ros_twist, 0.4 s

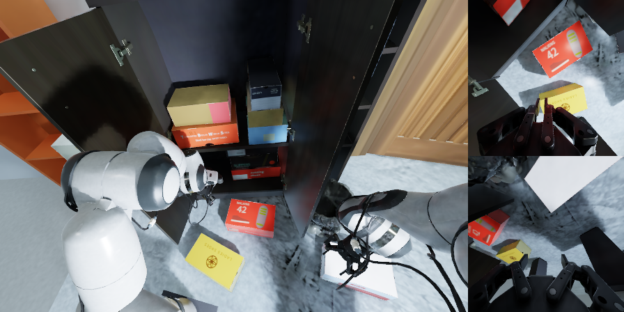R 311 -230 333, -31 40 -86, -71 -70 -7, 79. L 481 350 326, -9 -9 -99, -52 -84 12, 14. Camera 48 2 1218, 64 25 -73, 24 -96 -12

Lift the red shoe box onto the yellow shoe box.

right_twist: {linear: {x: 0.031, y: 0.075, z: -0.090}, angular: {x: 0.20, y: -0.10, z: -0.40}}
right_gripper: {position: 0.080}
left_twist: {linear: {x: 0.021, y: 0.000, z: -0.146}, angular: {x: -0.19, y: -0.06, z: 0.01}}
left_gripper: {position: 0.004}
